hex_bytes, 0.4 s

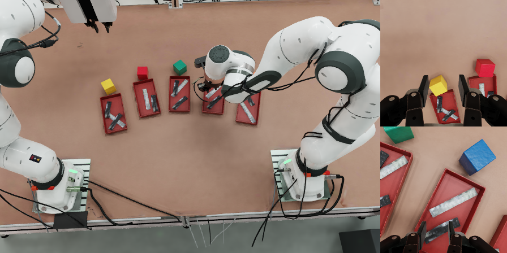R 94 1121 679, -1 98 20, 95 -6 31, 37. L -394 965 890, 0 100 0, 100 0 3, 45. Camera 1214, 0 92 40, 100 0 0

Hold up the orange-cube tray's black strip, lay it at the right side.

698CBE84686B6A380692C8008008008008017F87CD
